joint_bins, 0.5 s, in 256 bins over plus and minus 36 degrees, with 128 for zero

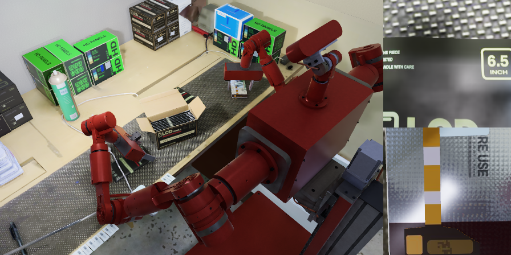R joints 145 -97 -95 -82 -18 123 39, 476 -309 29, 25 -23 -94, -68 -74 0, 94. L joints -128 -71 119 -91 -66 95 53, 462 247 25, -2 -58 -82, -100 4 0, 94. Camera -249 627 977, 52 -45 -72, -66 -75 0

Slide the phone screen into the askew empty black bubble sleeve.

120 126 124 123 128 126 132 255 130 127 129 130 130 126 130 255
